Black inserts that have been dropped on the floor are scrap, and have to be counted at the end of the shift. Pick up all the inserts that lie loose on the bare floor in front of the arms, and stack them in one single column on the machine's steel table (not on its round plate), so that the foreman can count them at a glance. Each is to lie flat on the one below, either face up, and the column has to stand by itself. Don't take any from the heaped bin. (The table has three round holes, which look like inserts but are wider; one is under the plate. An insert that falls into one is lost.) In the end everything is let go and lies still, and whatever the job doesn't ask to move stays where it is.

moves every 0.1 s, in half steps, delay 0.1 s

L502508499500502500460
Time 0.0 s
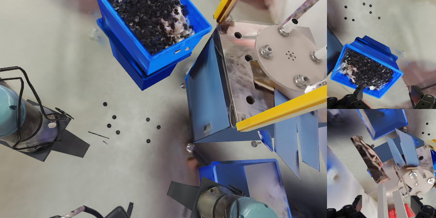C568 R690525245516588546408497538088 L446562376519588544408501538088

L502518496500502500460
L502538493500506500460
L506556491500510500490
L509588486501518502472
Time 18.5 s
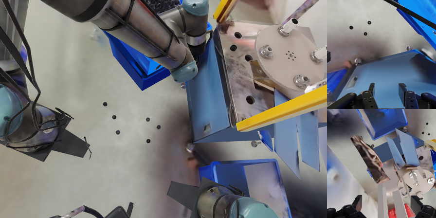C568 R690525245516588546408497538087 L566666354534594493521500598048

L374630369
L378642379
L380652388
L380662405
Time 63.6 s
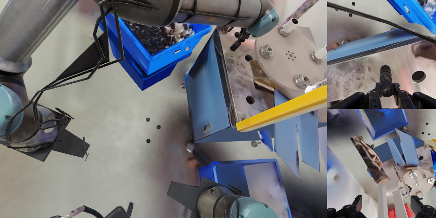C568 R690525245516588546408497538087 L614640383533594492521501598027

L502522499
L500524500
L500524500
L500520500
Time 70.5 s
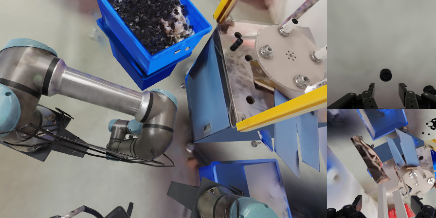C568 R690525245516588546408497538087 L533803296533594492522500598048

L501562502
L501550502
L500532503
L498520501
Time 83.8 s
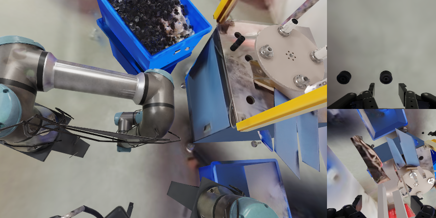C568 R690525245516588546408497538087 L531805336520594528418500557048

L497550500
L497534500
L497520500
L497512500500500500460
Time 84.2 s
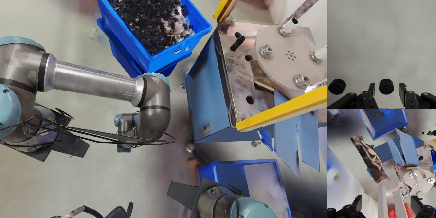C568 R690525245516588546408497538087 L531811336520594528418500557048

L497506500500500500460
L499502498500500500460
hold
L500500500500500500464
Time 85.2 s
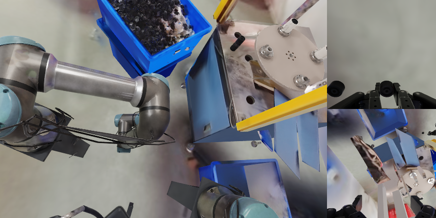C568 R690525245516588546408497538087 L531811336519594528418500557028

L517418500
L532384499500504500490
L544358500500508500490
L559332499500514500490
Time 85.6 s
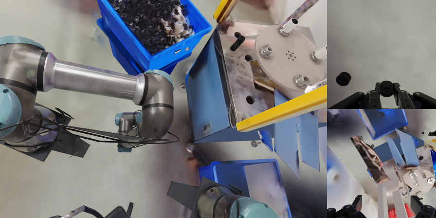C568 R690525245516588546408497538087 L533801336520594528418500558028

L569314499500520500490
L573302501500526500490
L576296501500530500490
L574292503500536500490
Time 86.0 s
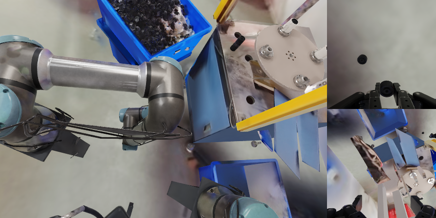C568 R690525245516588546408497538087 L542779336522594526424500565028

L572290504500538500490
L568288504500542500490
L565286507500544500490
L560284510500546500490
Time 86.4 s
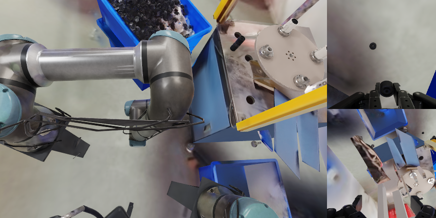C568 R690525245516588546408497538087 L551754336526594522435500576028

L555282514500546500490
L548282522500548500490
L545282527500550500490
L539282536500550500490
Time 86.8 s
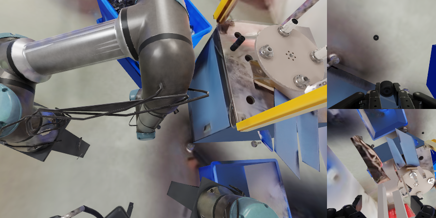C568 R690525245516588546408497538087 L557731337529594517449500586028

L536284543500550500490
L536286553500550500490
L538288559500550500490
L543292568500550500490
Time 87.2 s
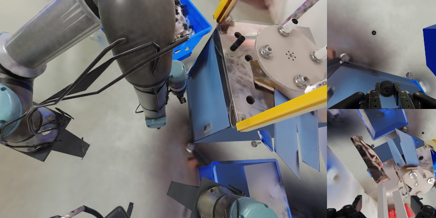C568 R690525245516588546408497538087 L562705342532594511468500595028

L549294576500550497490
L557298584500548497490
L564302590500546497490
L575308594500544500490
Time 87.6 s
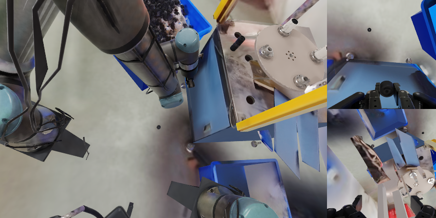C568 R690525245516588546408497538087 L569678352534594503491500600028

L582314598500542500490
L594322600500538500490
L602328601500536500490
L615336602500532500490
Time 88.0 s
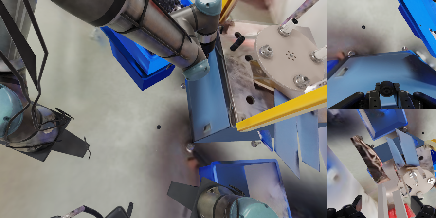C568 R690525245516588546408497538087 L580657364533594497508500600028

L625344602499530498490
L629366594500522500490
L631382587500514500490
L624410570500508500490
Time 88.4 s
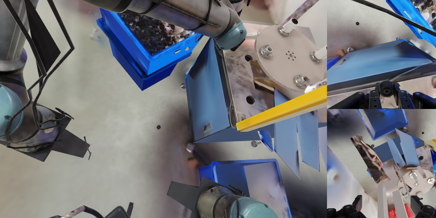C568 R690525245516588546408497538087 L594641374533594494519500598028

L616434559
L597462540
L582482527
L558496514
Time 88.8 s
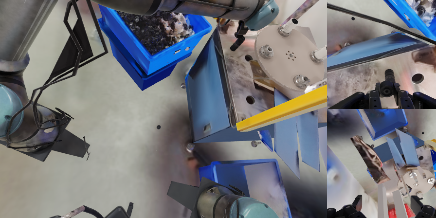C568 R690525245516588546408497538087 L609631382533594493521500598028

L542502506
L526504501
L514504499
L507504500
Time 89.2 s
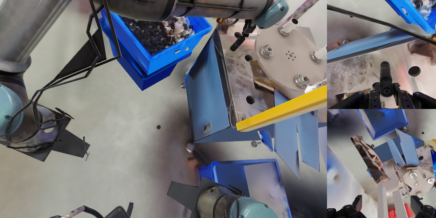C568 R690525245516588546408497538087 L614632383533594493521500598028

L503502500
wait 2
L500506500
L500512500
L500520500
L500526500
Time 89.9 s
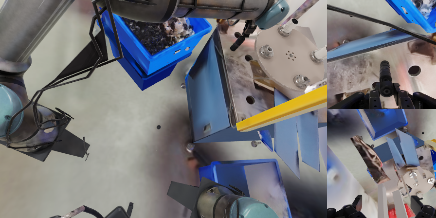C568 R690525245516588546408497538087 L614632383533594493521500598028

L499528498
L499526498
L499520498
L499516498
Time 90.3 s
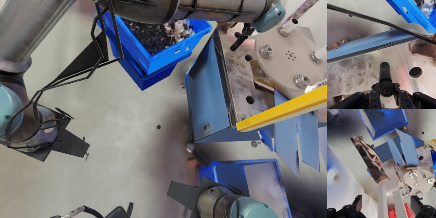C568 R690525245516588546408497538087 L614635383533594493521500598028

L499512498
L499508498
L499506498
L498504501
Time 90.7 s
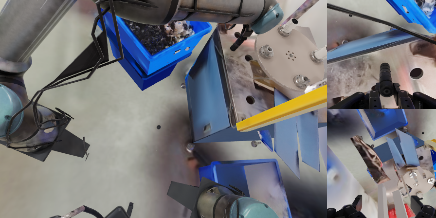C568 R690525245516588546408497538087 L614636383533594493521500598028

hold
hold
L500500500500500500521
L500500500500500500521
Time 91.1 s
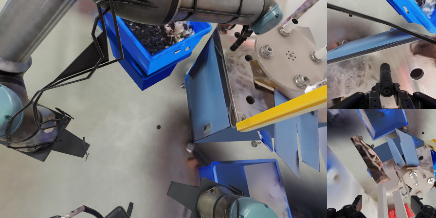C568 R690525245516588546408497538087 L614637383533594493521500598028

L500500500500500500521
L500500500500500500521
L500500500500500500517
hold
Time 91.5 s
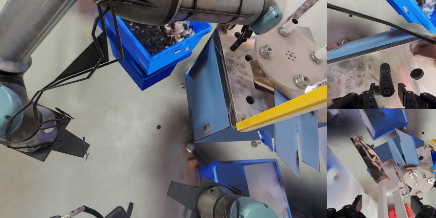C568 R690525245516588546408497538087 L614637383533594493521500598047

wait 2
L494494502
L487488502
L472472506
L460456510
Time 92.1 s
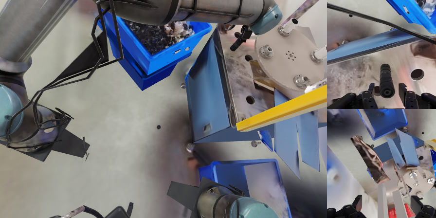C568 R690525245516588546408497538087 L613637383533594493521500598048

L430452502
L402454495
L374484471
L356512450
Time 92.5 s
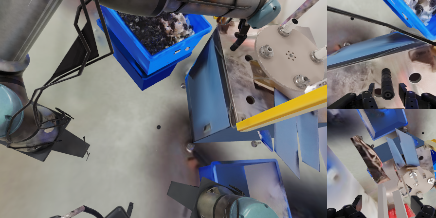C568 R690525245516588546408497538087 L605632383533594493521500598048

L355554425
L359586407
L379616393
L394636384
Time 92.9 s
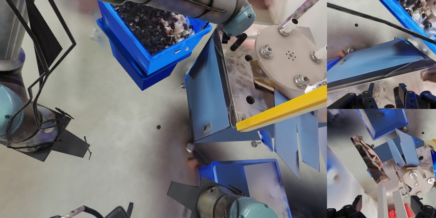C568 R690525245516588546408497538087 L590637376533594493521500598048

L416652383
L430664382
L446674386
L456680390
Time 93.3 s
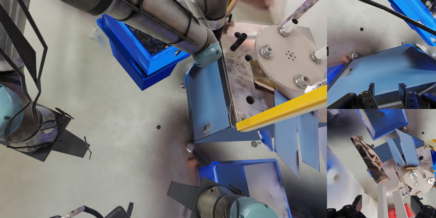C568 R690525245516588546408497538087 L579655362533594493521500598048

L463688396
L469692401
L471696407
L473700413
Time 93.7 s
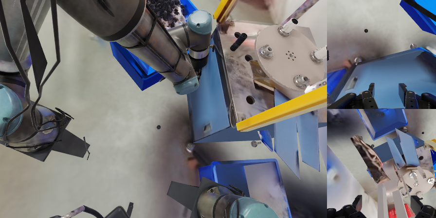C568 R690525245516588546408497538087 L574681348533594493521500598048

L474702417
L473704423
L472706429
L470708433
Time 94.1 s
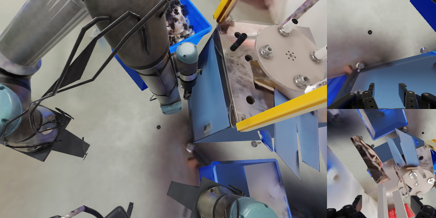C568 R690525245516588546408497538087 L571705338533594493521500598048

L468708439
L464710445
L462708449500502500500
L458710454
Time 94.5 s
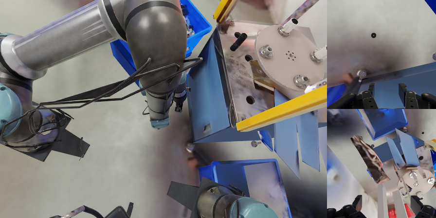C568 R690525245516588546408497538087 L567731331533594493521500598048

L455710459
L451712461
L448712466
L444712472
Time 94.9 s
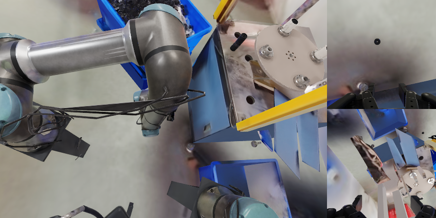C568 R690525245516588546408497538087 L562756326533594492522500598048

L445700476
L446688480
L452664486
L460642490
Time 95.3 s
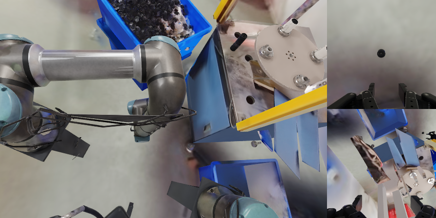C568 R690525245516588546408497538087 L556777323533594492522500598048

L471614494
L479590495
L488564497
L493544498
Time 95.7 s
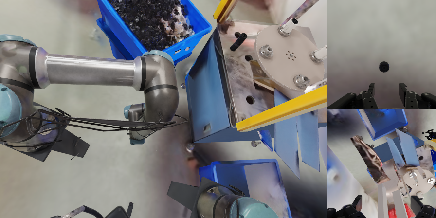C568 R690525245516588546408497538087 L551793322533594492522500598048

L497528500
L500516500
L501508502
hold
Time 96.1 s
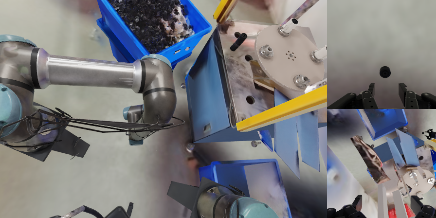C568 R690525245516588546408497538087 L551797322533594492522500598048

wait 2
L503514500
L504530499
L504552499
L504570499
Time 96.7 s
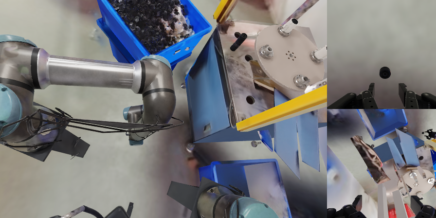C568 R690525245516588546408497538087 L551798322533594492522500598048

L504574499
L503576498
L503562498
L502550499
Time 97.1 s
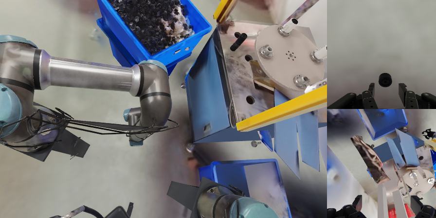C568 R690525245516588546408497538087 L551808322533594492522500598048

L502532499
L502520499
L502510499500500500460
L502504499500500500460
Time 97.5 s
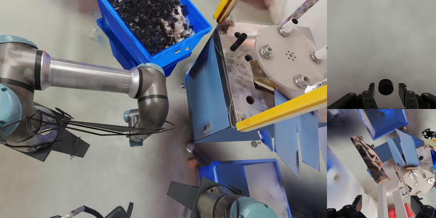C568 R690525245516588546408497538087 L551811322533594492522500598048

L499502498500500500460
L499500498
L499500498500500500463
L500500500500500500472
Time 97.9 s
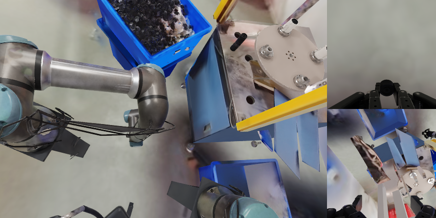C568 R690525245516588546408497538087 L551812322533594492522500598028

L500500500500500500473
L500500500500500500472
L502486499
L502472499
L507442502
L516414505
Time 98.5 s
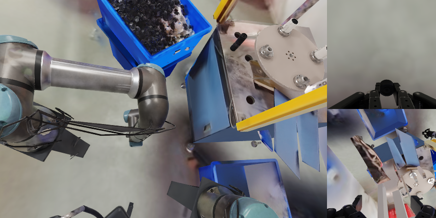C568 R690525245516588546408497538087 L551811322533594492522500598028

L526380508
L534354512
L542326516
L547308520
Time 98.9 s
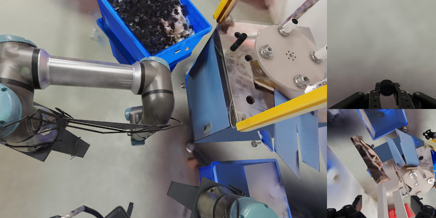C568 R690525245516588546408497538087 L554796323533594492522500598028

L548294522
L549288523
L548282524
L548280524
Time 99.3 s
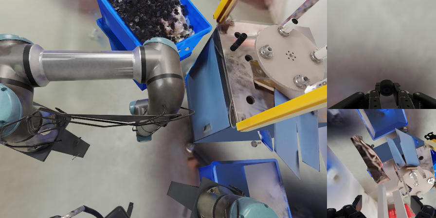C568 R690525245516588546408497538087 L560774325533594492522500598028

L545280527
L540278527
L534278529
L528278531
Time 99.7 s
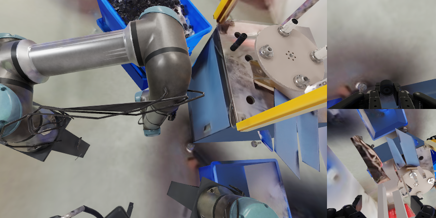C568 R690525245516588546408497538087 L566745329533594492522500598028

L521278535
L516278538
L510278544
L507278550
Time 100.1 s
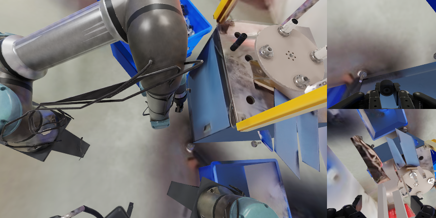C568 R690525245516588546408497538087 L569722332533594492522500598028

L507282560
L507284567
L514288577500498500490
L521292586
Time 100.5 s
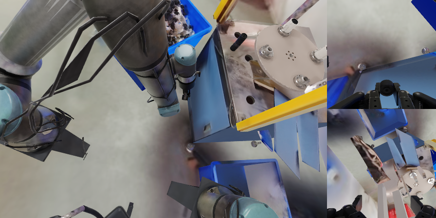C568 R690525245516588546408497538087 L570693340533594492522500598028

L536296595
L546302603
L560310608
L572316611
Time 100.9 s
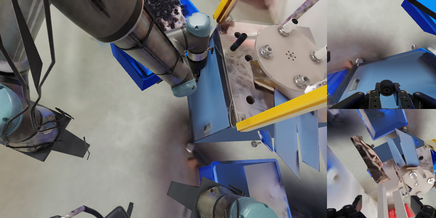C568 R690525245516588546408497538087 L575670351533594493521500598028

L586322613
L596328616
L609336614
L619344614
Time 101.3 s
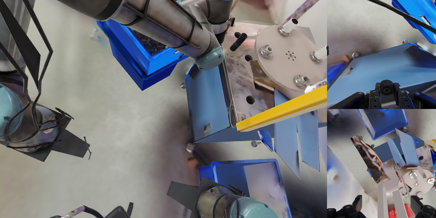C568 R690525245516588546408497538087 L586649365533594493521500598028

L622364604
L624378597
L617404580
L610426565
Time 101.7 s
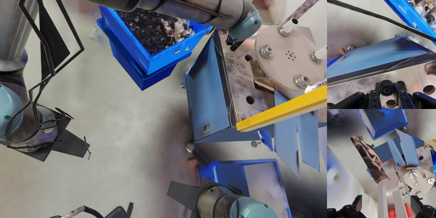C568 R690525245516588546408497538087 L601633377533594493521500598028

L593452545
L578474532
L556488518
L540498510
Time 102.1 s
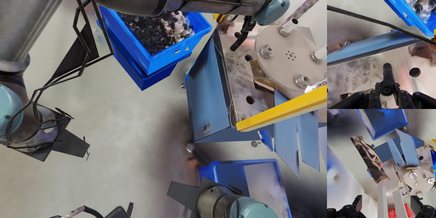C568 R690525245516588546408497538087 L612628382533594493521500598028

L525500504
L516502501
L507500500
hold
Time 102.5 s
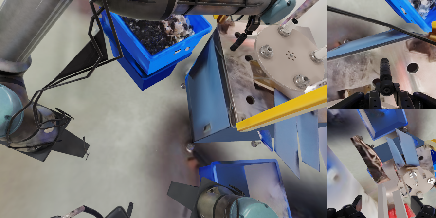C568 R690525245516588546408497538087 L615628383533594493521500598028

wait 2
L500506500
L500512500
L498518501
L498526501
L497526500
